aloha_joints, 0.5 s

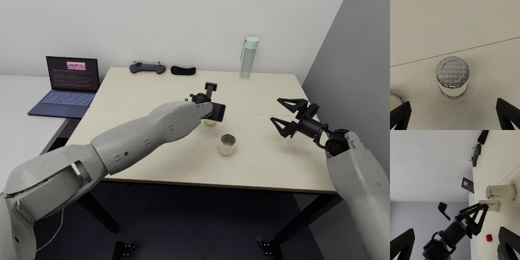R joints -11 -27 2 94 -129 -41 -17, 681 -233 191, 71 71 0, 0 -1 -100, 89. L joints 60 27 -72 -81 91 35 -41, 769 1 105, 67 -21 -71, -30 -95 0, 89. Torso joints -345. Camera 162 59 647, 68 0 -73, 0 -100 0
[1.048, 0.479, -1.264, -1.408, 1.588, 0.619, -0.712, 0.99, -0.190, -0.479, 0.034, 1.640, -2.252, -0.709, -0.302, 0.98, -0.345]

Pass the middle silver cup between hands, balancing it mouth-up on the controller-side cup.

[1.062, 0.446, -1.283, -1.323, 1.566, 0.605, -0.652, 0.77, -0.190, -0.479, 0.034, 1.640, -2.252, -0.709, -0.302, 1.00, -0.345]
